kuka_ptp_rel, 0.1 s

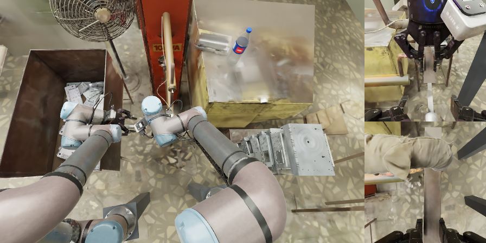R joints 106 -75 117 -132 -89 -64, 444 22 165, 0 3 -100, -99 17 0, 26. L joints 84 -69 122 -137 -140 -83, 464 131 189, -13 -76 -64, -99 17 0, 66. Camera 188 -12 1050, 29 -13 -95, -17 -98 8

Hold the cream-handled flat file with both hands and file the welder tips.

R: GRIP(0.0)
L: PTP_REL {A1 -0.32, A2 0.30, A3 0.15, A4 -0.71, A5 -0.01, A6 -0.32}
L: GRIP(32.2)
